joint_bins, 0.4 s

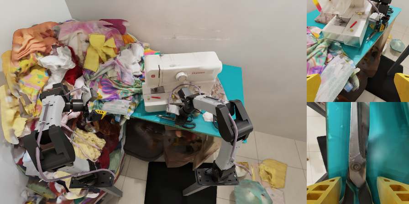R joints 21 108 66 -39 -14 -55, 321 -139 14, 5 29 -96, 98 -21 -1, 42. L joints 19 87 70 -71 64 87, 297 258 218, 32 -84 -45, -93 -36 1, 93. Camera -140 27 888, 56 -2 -83, -2 -100 2

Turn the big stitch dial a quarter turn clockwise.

126 112 141 109 129 124 116 128 128 128 128 128 128 254
